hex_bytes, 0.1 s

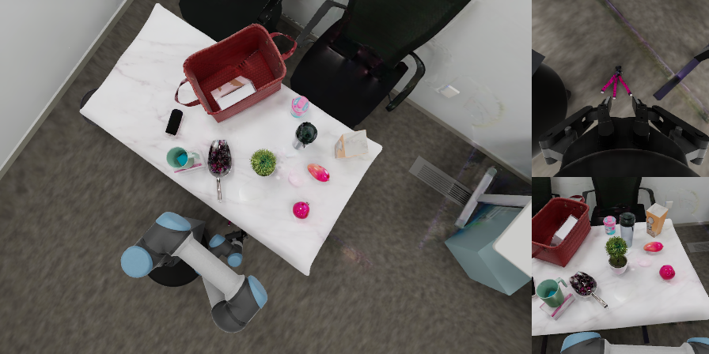R -171 1616 -281, -5 94 35, 96 -5 26, 42. Camera 1154, 1 100 4, 100 -1 0

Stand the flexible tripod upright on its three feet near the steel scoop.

7DD8138D37EC81B6F180F
